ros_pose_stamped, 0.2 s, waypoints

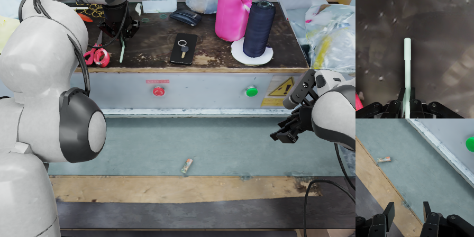R 429 -276 294, 28 35 -89, 79 -62 0, 44. L 761 193 337, 10 0 -99, 0 -100 0, 10. Camera -2 7 933, 59 0 -80, 0 -100 0
right_pose: {position: {x: 0.4289, y: -0.2761, z: 0.2935}, orientation: {x: -0.875, y: -0.426, z: -0.207, w: 0.101}}
right_gripper: {position: 0.0445}
left_pose: {position: {x: 0.7614, y: 0.1931, z: 0.3369}, orientation: {x: 0.999, y: 0.000, z: 0.051, w: 0.000}}
left_gripper: {position: 0.0099}

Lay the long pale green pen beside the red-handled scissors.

right_pose: {position: {x: 0.4293, y: -0.2762, z: 0.2933}, orientation: {x: -0.877, y: -0.421, z: -0.206, w: 0.104}}
right_gripper: {position: 0.0438}
left_pose: {position: {x: 0.7651, y: 0.1969, z: 0.3300}, orientation: {x: 0.998, y: 0.000, z: 0.059, w: 0.002}}
left_gripper: {position: 0.0003}
